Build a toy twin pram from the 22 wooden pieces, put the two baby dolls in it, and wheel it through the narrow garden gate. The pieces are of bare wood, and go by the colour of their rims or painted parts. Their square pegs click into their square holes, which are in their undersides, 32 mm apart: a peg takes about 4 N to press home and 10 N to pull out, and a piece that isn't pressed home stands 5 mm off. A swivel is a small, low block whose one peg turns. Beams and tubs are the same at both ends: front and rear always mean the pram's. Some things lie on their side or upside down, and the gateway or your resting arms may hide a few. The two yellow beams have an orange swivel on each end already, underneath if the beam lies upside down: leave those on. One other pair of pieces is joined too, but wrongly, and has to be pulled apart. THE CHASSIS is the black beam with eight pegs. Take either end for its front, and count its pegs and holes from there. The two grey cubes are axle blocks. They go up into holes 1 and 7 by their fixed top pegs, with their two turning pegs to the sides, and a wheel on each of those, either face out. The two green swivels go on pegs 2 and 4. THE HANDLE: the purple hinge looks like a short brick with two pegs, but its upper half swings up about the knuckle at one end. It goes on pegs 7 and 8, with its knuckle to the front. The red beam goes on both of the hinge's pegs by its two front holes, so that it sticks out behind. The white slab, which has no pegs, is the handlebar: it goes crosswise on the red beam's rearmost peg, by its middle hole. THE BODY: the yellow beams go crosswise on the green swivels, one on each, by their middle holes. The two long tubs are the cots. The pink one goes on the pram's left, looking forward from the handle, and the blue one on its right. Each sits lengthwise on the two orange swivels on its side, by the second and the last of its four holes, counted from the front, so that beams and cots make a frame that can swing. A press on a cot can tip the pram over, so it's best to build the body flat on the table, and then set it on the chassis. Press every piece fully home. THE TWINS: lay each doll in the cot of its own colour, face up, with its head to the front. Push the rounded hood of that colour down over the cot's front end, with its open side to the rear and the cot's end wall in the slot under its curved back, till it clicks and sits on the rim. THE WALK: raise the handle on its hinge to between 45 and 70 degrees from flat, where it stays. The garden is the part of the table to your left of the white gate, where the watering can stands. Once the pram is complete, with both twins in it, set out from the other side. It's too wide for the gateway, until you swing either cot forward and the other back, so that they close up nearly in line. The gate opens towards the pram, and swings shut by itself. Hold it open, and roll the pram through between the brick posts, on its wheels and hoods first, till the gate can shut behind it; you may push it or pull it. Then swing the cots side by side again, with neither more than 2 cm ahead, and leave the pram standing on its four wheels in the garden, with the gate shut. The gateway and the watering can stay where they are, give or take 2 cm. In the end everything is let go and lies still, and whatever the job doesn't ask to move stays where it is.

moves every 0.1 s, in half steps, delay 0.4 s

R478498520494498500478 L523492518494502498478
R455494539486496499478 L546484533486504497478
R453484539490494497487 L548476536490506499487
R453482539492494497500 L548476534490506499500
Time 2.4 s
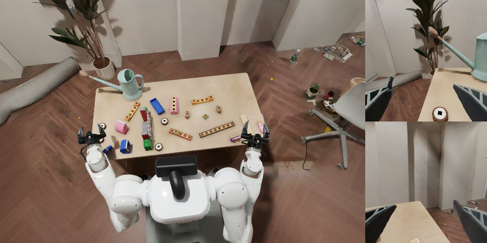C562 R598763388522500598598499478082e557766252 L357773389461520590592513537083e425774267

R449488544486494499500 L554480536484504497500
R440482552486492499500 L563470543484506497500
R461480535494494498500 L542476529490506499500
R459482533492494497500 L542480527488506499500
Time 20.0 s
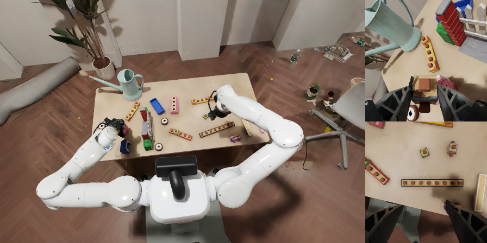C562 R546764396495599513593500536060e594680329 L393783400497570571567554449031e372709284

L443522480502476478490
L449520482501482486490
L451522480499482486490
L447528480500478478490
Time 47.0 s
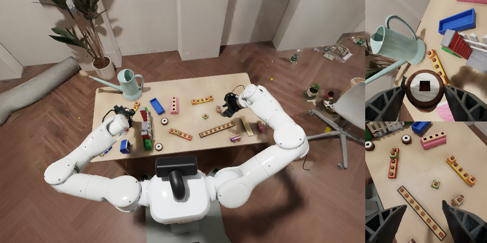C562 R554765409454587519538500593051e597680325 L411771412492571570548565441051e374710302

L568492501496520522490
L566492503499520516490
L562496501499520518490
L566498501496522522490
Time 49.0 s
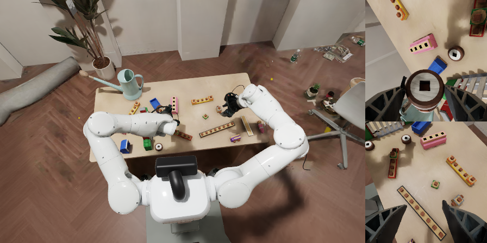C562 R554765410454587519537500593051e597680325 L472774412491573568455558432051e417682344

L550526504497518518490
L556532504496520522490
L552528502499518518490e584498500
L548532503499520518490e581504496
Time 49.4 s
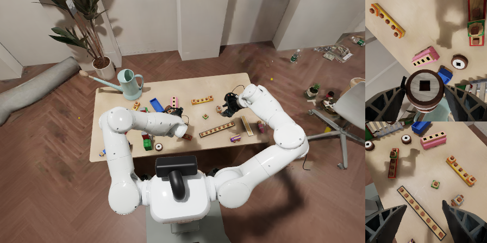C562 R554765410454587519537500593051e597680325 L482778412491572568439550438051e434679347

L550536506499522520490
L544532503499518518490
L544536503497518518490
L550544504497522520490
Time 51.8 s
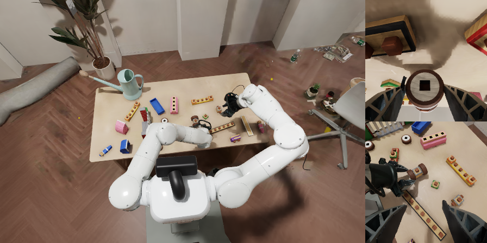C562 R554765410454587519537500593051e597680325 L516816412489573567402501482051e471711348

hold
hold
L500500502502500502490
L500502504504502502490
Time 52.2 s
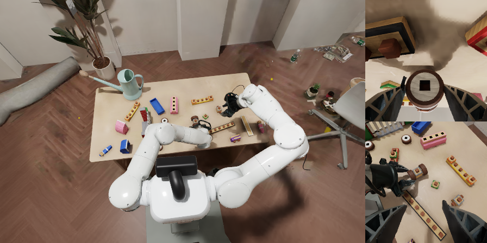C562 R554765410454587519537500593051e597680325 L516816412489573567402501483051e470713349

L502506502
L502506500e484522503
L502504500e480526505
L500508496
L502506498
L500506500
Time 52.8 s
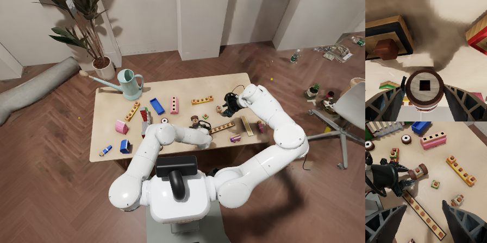C562 R554765410454587519537500593051e597680325 L516816413489572569401500484051e470714349

Le492514501
Le492512501
L500504498
L500500500
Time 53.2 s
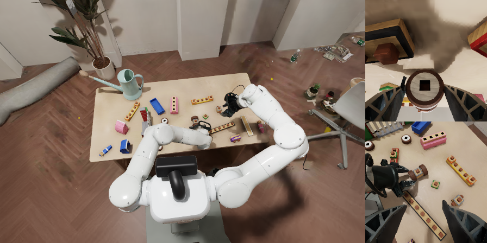C562 R554765410454587519537500593051e597680325 L516817413489572569401501483051e467718349

hold
hold
hold
L500500500500500500516
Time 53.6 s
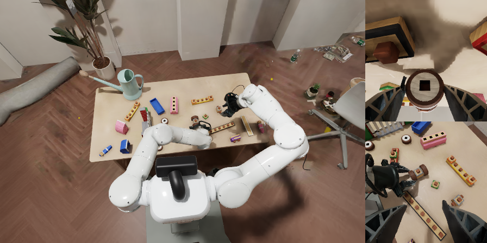C562 R554765410454587519537500593051e597680325 L516818413489572569401501484051e466719349

L500500500500500500516
L500500500500500500514
hold
hold
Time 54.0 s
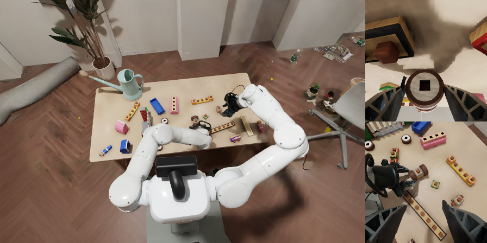C562 R554765410454587519537500593051e597680325 L516818413489572569401501483052e466719349

hold
hold
hold
hold
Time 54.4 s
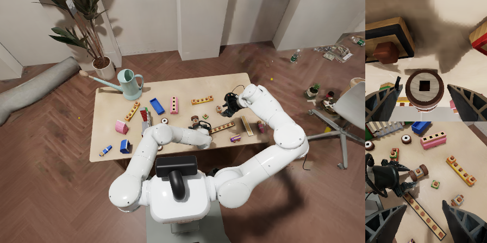C562 R554765410454587519537500593051e597680325 L516818413489572569401501483065e466718350

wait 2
L500470500
L500440500
L502440502
L488444495504500498500e463470513
L473442488506500498500e447466516
L465438485506500496500
L483460491
R478512496 L473466490504500498500
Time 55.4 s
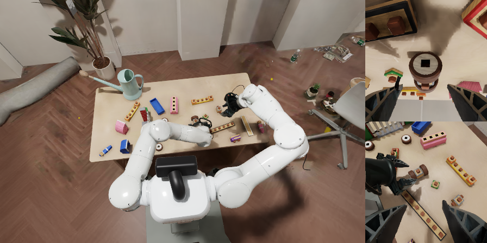C562 R554765410454587519537500593051e597680325 L515806413489570570401501484065e462710351

R458522495 L457460485504498496500
R443530488 L445452484506498494500
R461522489 L465468487
R457524489 L463472485502500498500
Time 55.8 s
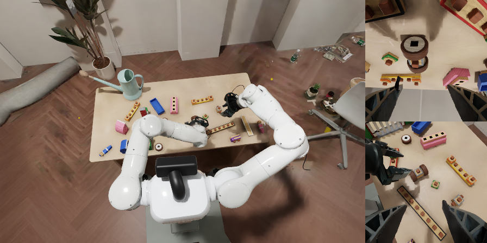C562 R553766410454587520538499592051e597680326 L509797411490568573401503484065e454703353

R445530490 L451466484502498496500
R431538485 L439460484502496494500e430470493
R451528486e495516516 L459476487e448484494
R451526486e495520518 L457482483500498496500
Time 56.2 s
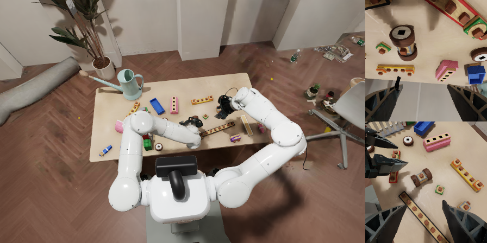C562 R544770409454586520538499592051e595681329 L501789408492566575402507483065e445696353

R443530490 L447478480500498494500
R431538483 L433476479501496492500
R453528487 L455484485500496494500
R453528485 L453490485498496494500
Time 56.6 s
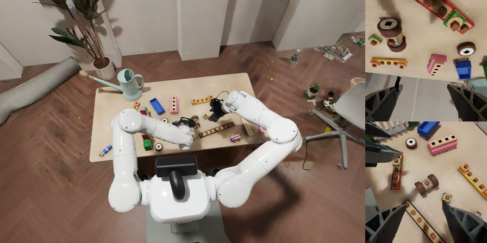C562 R533775408454587520538499593051e593683333 L491783406492565575402510481065e434691352

R443532490 L441488482499496492500e428500475
R429538483 L427488479499494492500e412500466
R453528485e484522523 L451494482498496494500
R453528485e486526521 L453496485496494494500
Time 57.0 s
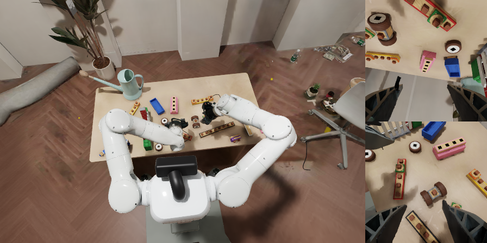C562 R523781407454586520538499592051e589685338 L481780402494565575403515479065e422688348

R443532490 L441496482497494490500
R431538483 L427496479497492490500
R453528487 L449498482496494494500
R455528489 L451498482495494492500e441512456
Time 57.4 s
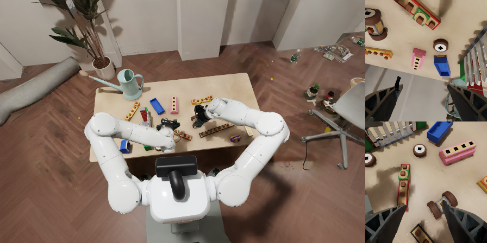C562 R513786405454587519538499593051e585687342 L470778400495566575405519476065e411687343

R444530494 L441500480495492490500e428518439
R431536487 L427500479493488487500
R453526491e476530520 L453500485495492492500
R457530491e477534518 L451498484495492490500
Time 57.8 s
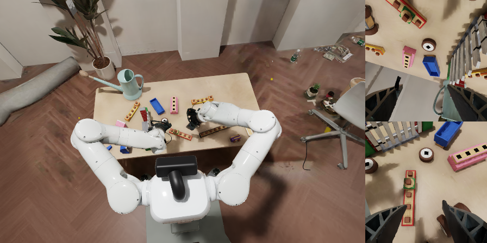C562 R502792403454587519538500593051e579692348 L458777396496569573408525471065e397688333

R450536492 L441498480493492487500
R439544486 L425498479491486487500
R457530489 L451498484495490492500
R478532492 L453496485493490489500
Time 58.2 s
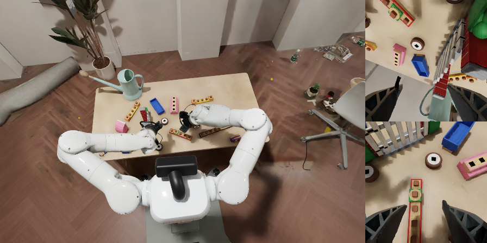C562 R491798402454586519538499593051e572697353 L447777392497572570411531465065e385691320

R492538499 L441494480489488487500
R494546498 L427492481489484485500
R496534498e496530504 L449494488495488490500
R498516498e502520500 L449492488493486489500
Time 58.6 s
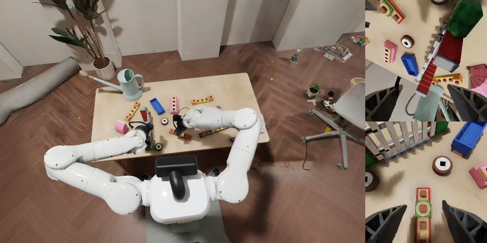C562 R482804400453586519537500593051e567702356 L435776389498576565417535457065e377695305

L439490482487484489500
R504500502 L427484485487482485500
R504500502 L454486495495488492500
R504500502 L456486495495486492500
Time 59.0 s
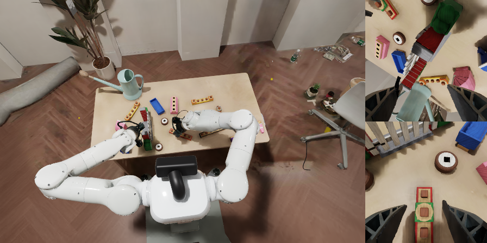C562 R481810400453587518537500593051e565706357 L424775385500580559424538448065e373702290

L455486487489486491500
L447484490491486491500
L458484493493488491500
L474490496494492496500e501500490
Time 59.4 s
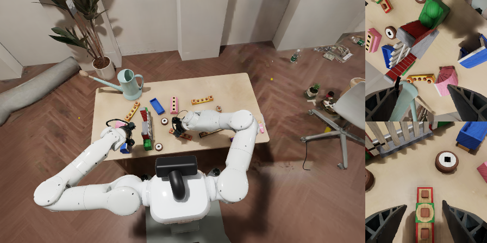C562 R481810400453587518537500593051e565707357 L415773382500584554431539439065e372709281

L478492498496494498500e500494496
L478496494494494498500
L476494494494494498500
L480496495496494498500
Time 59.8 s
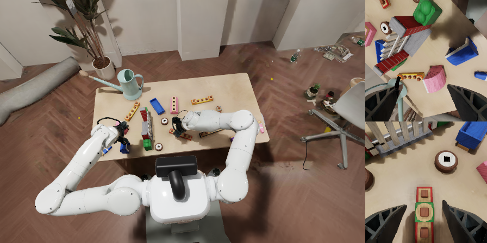C562 R482810400454587518537500593051e565707357 L406771380502588548440539430065e372712276

L482496497498494496500
L484496497496494496500
L482494497496494498500
L486494497
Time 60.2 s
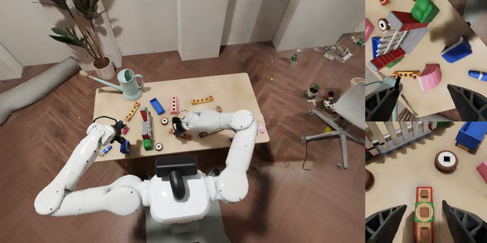C562 R482810400454587519537500593051e565707357 L403770379502590545443537427065e372712276

L492498499
hold
hold
hold
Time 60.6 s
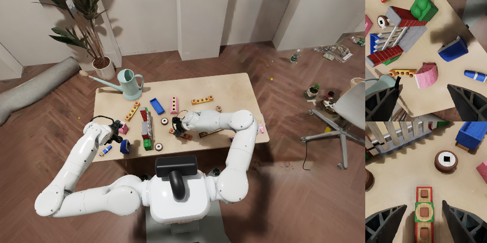C562 R482810400454587519537500593051e565707357 L400769378502590543446537425065e372713275

hold
R500514500
R500524500
R498528498
R498524498
R498520500
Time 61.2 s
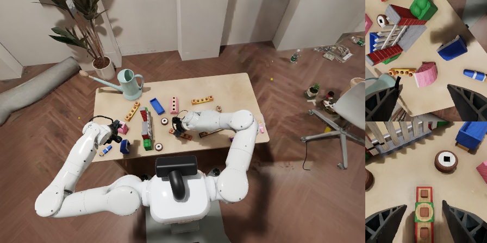C562 R482811400454587519537500593051e565708357 L400769378502590543446537424065e372713275

R498516500
R498516498
R498516496
R500516496
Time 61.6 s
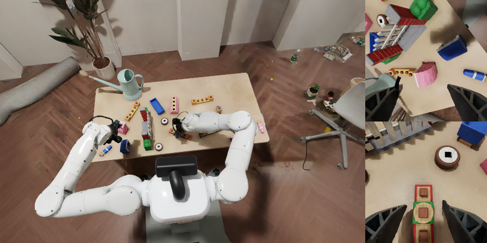C562 R482815400454587519538500593051e564710357 L400769378502590543446537424065e372713275

R498510498500500500460
R498504498500500500460
R498502498500500500462
R498502498498500500470
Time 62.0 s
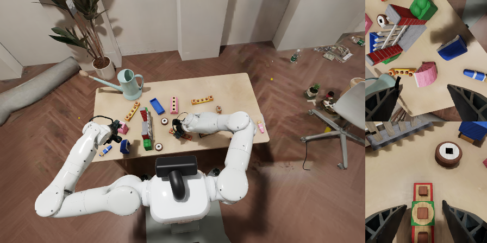C562 R482818400454587519538500593051e563711357 L400769378502590543446537424065e372713275

R498502498498500500470
R498502498500500500470
hold
hold
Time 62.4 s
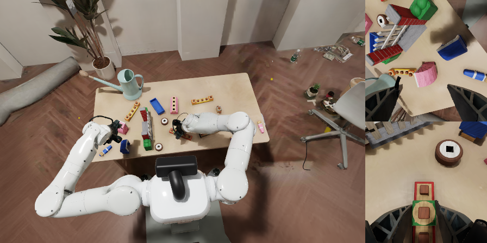C562 R482818400454587519538500593031e563712357 L400769378502590543446537424065e372713275

hold
hold
R500470498506494502490
R500440498512490503490
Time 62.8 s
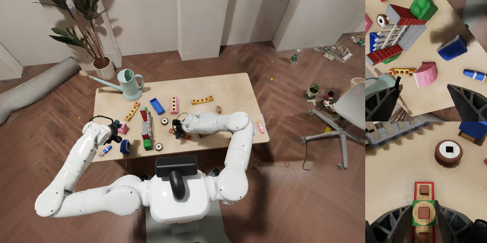C562 R481818401454587519538500593031e563711357 L400769378502590543446537424065e372713275

R502444506512494503490
R507442509516490503490 L524490504503498492486
R510432507522486504490 L547482509505496486486
R511432509520488503490e546474479 L549478512507498486491
R512434507520488503490e546478477 L555476512507498486500
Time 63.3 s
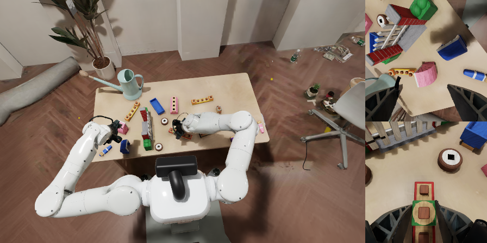C562 R481811400452585521534495594030e567707356 L400769378502590543446537424065e372713275

R512430505520486505490 L565474515509496483500
R512428505522486504490 L567472515509496483500
R514430507522488502490 L567474511507496480500
R514428507524488504490 L569474513509498481500
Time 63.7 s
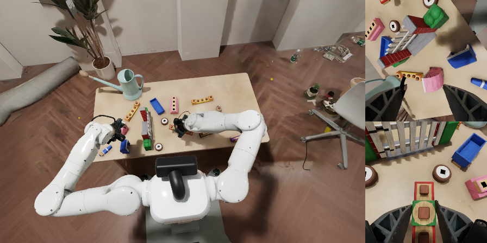C562 R483800400448581527524483596030e573702353 L409765380509588546453545424052e372712276

R514430507524488504490e542482469 L567476513509498483500
R514430507522490502490e541486467 L567476511507496482500
R512428505522490502490 L569474511507498480500
R512428505524488502490 L567474511507498480500
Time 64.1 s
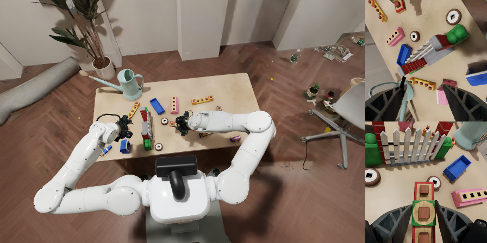C562 R485787400443575534515469594030e581697348 L422760383520583553463556426052e372709279

R514428505524488502490 L565474511505498482500
R514428505524490500490 L569474511505498482500
R514428505524490500490 L565476511507498482500
R512430503524490500490e535498462 L565476511507498480500e502490528
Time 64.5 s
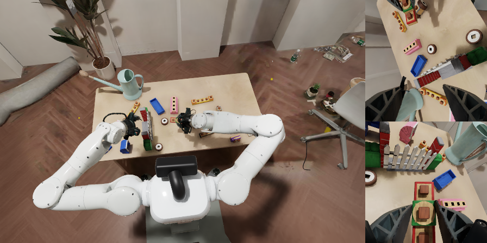C562 R487774400439569540507454589030e587693342 L435754386529576558474565429052e372706283

R514428505524490502490e535504460 L567476511505498480500
R512430505524492502490 L567474511505498480500
R503440514524492500490 L567476511505498480500
R493450518526492500490 L569478511505498480500
